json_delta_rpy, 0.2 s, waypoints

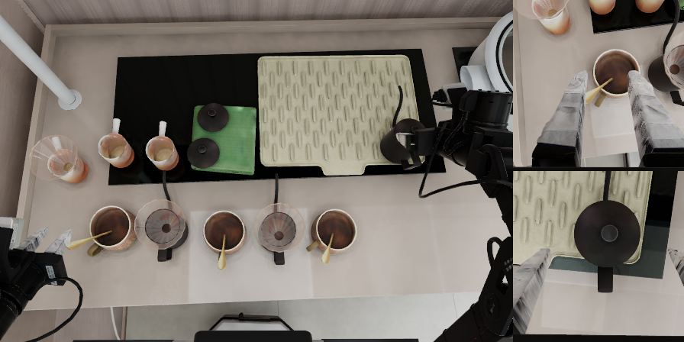R 457 -350 151, 56 6 -82, 12 -99 1, 100. L 239 323 223, 74 -6 -67, -8 -100 0, 33. Camera 154 -1 853, 30 -1 -95, 0 -100 1

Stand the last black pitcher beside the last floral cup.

{"right": {"position": {"x": 2.4, "y": 0.4, "z": -8.3}, "rotation": {"roll": 0.0, "pitch": -0.1, "yaw": 0.0}, "grip": 1.00}, "left": {"position": {"x": 0.0, "y": -0.1, "z": 0.0}, "grip": 0.34}}
